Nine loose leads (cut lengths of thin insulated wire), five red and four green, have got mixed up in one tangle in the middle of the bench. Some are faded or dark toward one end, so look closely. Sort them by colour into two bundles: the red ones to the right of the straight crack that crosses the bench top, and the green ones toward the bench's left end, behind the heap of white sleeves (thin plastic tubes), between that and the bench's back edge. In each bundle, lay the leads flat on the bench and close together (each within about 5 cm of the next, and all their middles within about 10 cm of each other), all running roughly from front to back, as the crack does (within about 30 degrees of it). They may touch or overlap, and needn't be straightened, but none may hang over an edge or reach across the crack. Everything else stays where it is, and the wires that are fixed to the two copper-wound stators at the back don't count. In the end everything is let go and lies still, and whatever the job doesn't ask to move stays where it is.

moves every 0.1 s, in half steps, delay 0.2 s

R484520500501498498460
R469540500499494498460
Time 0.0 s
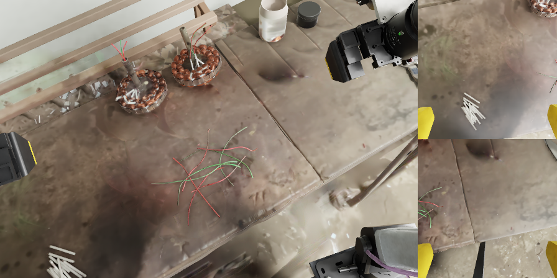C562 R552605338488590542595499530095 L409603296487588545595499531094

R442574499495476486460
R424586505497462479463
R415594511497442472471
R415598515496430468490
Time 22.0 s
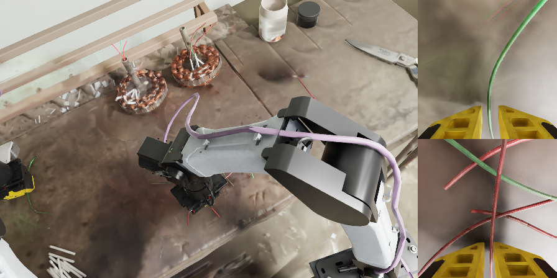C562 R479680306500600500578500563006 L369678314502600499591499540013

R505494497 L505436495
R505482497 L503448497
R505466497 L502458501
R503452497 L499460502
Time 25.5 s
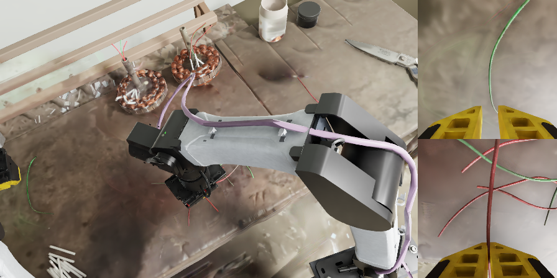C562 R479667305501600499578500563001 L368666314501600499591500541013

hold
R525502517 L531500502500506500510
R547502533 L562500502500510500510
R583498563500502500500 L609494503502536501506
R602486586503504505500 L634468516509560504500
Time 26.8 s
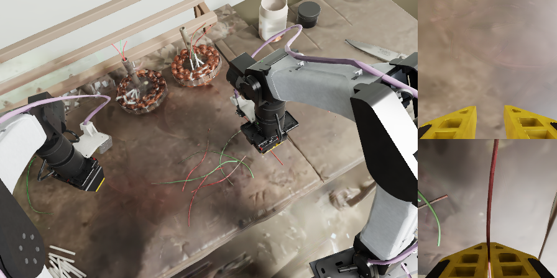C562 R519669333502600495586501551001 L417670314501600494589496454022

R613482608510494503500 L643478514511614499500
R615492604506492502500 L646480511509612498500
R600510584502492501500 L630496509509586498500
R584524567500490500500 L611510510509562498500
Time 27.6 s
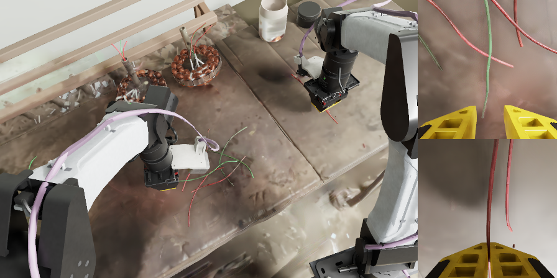C562 R552673358500600496588502548001 L459673316498600498516498401022

R501516513506496500500 L505520514507504496500
R501506513506498500500 L506512516507504496500
R502502509 L505506512505504497500
R503502505 L504504507
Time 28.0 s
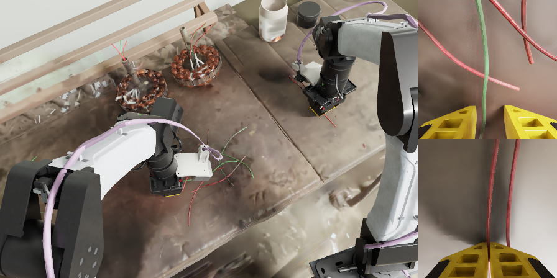C562 R553678359500600497586502550001 L460680316498600498516498401022

L504504507
L504504507
L504504507
L504506507
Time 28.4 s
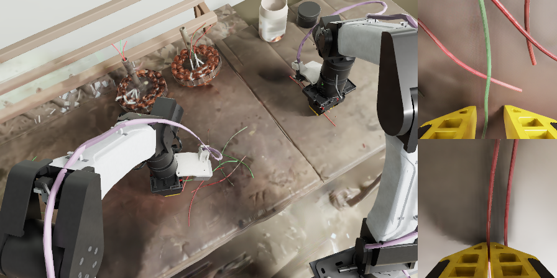C562 R552679360500600498586501550001 L460680316498600498515498401022

L504506507
L504504507
L504504507
L504504507
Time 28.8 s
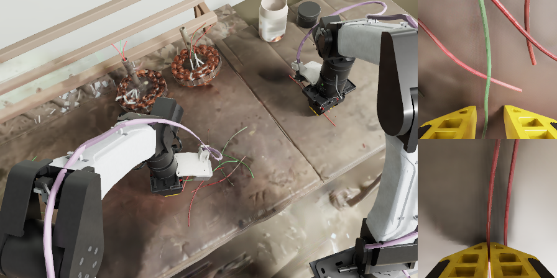C562 R552679360500600498586501551001 L460680316498600498515498401022

L504506507
L504506507
L504504507
R500496500500500500514 L504506507502502499494
R500496500500500500514 L504506507502502499494
R500482500500500500510 L505506505502502499489
R500466500 L504506501501502498490
R501442502 L502508499499502498492
R500416506 L502508499499502498495
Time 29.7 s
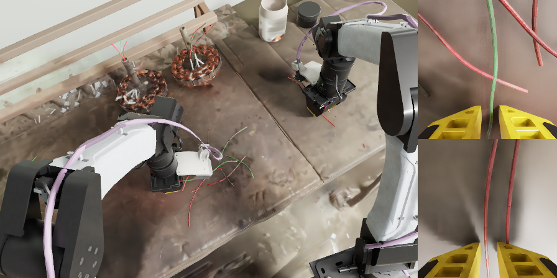C562 R552679360499600498586502551014 L460680317498600500515500401011

R500410508 L502508499499502498495
R498414506 L502508499
R501438498 L502496499
R501460496 L503482497
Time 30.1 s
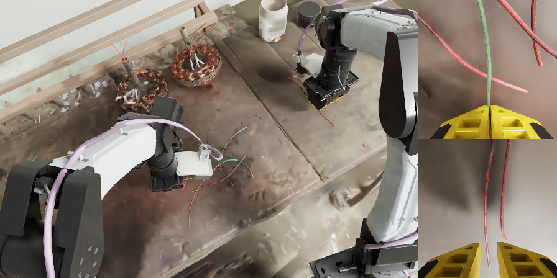C562 R552671361500600498586501551014 L460680317498600500514500401001

R501472496 L502466499
R499474502 L502452499499500498504
R499474504 L502442499
R500474506 L504436499
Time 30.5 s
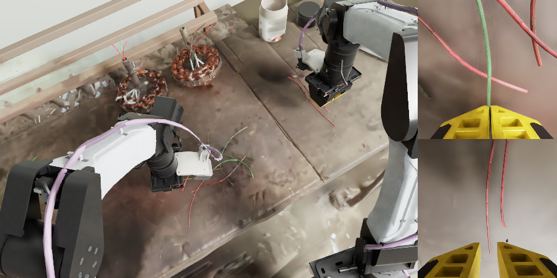C562 R552668360500600496586502551014 L460680317498600499514500401001

R500476508 L503438497
R500480508 L503438497
R499490504 L503436497
L504434499
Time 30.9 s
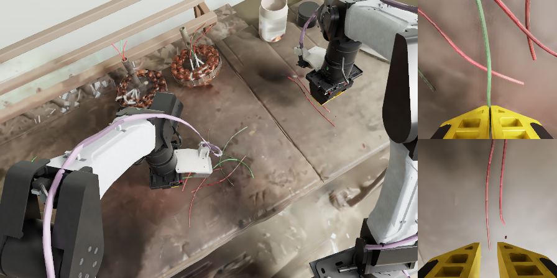C562 R552666361500600498586501551014 L460678317498600498514498401001

R501504498 L504432501505500497500
L504434501505500497500
L502438501
L502444499
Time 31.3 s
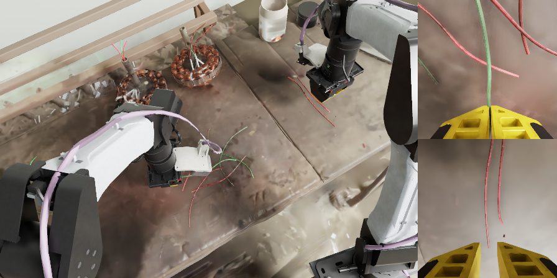C562 R552665361499600499586501551014 L460675317498600497514497401001

L502448499
L502452499505500497500
L502452501505498497500
L502452501505498495500
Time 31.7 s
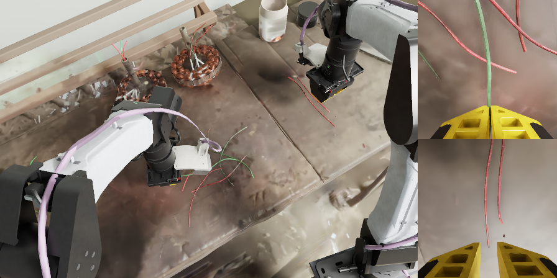C562 R552665361499600499586501551014 L460674317498600496514497401001

L503456503505498495500
L502474499
L501492496
R499502498 L500506494
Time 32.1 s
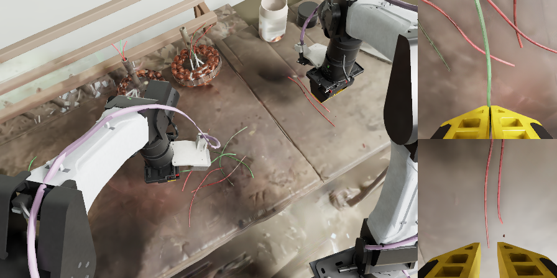C562 R552665361499600499586501551014 L460668317499600500514500401001

R501502498 L499506498
R501502498 L498506499
L498506499
L498506499
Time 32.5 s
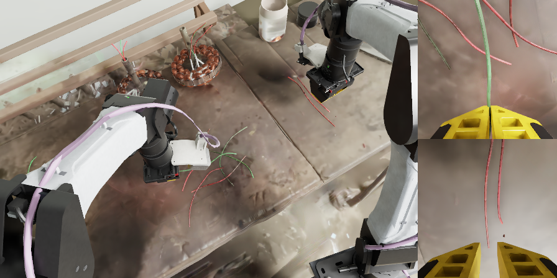C562 R552665361499600499586501551014 L460667317500600499514499401001

L498506499
L498506501
L498506499
L498506499
L500506500
R474504481498502499511 L472506497499496502500
R447504464498502499511 L442506491499490502500
R407502435500514500506 L401502485499464502500
R373490424506524502500 L376494482504440501500
R356482419510540503500 L370482485508418502500
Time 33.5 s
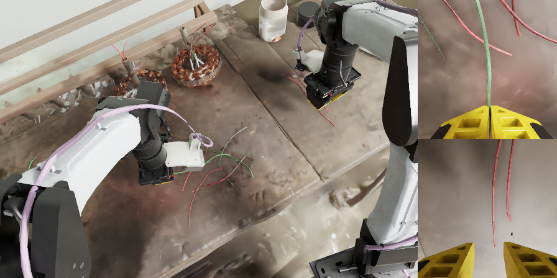C562 R550667356501600495586502551024 L455669315499600496520497402001

R355482421510552503500 L374478490510406503500
R360490420510562503500 L380480492510400503500
R361494416508568502500 L381486488507396504500
R359494414505570503500 L380486483505392503500
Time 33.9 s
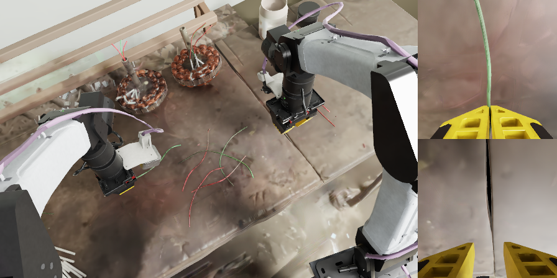C562 R528666341502600496590500543024 L433669311500600496558496419001

R359492414507572504500 L380486485505392503500
R359492414505572505500 L379484487505392503500
R357492415505572505500 L378484493505392505500
R352496418503570505500 L374492492501392502500
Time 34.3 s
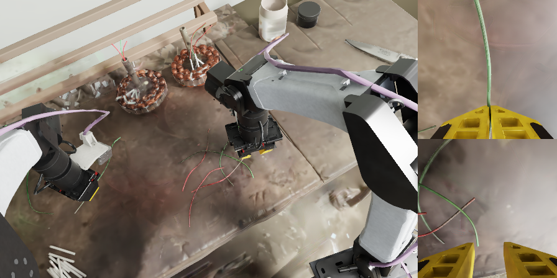C562 R506667326503600497598497520024 L412668307501600497593498462001

R355506413501568502500 L372500485499394502500
R376524420498558499500 L389518483498418499500
R397536428498546499500 L405530486498440499500
R437556455499534498500 L444550494498468499500
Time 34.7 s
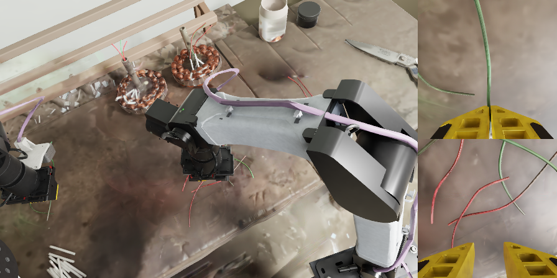C562 R482666312500600500600500496024 L391668305500600500599500517001

R463570476501524498500 L470562505499486502500
R479562494500518500500 L487550511503496505500
R486550498501512502500 L493538511
R490538497501508502500 L493520511
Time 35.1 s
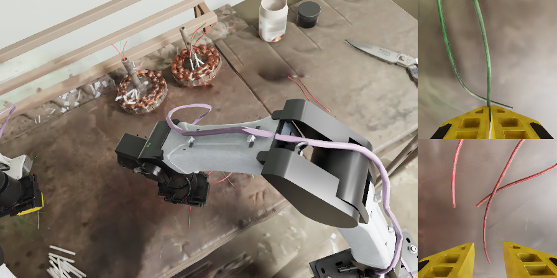C562 R472674304502600499598498483024 L382676302502600498593499536001

R490530497501506502500 L493510511
R492524498 L496508509
R495520497 L498508506
R497518495 L499508504
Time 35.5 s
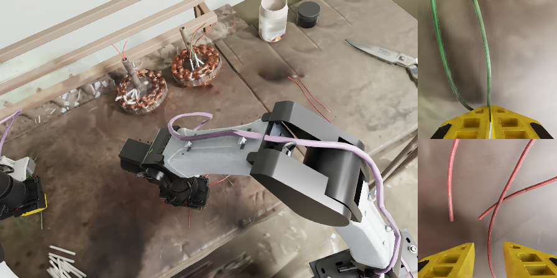C562 R472678305501600500598499480024 L381678303501600499593499536001

R499516496 L499508502
R500516494 L501506502
R502516494
R502514494
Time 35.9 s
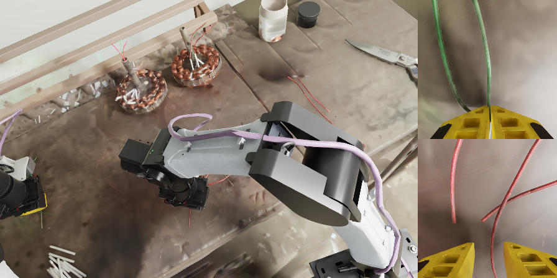C562 R471679305500600500598500479024 L381679303501600500593500536001

R501508496
R499502498
R499502498
R499502498
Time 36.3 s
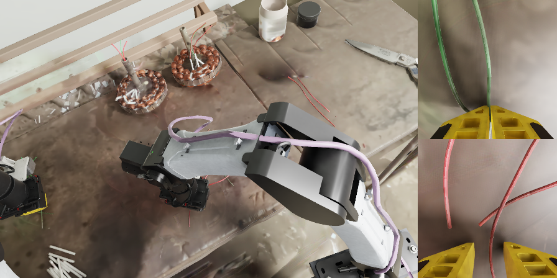C562 R471680305501600500597499478024 L381679303500600500593500537001

R499502498
R499502498
R499502498
hold
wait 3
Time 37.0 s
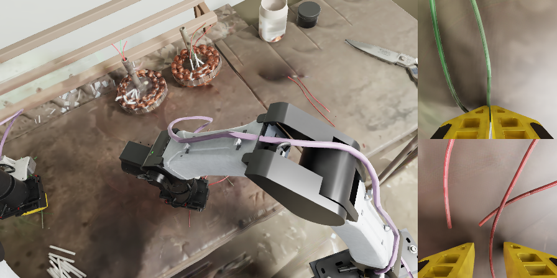C562 R471680305501600500597499478024 L381679303500600500593500536001

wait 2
R501504498498500499494 L501498498500500500514
R501506498498500499494 L501498498500500500513
R501506498498500499489 L500482500500500500509
R502506499498500499490 L500466500
R505506497499500498492 L498442499
R506506500499500498495 L495416503
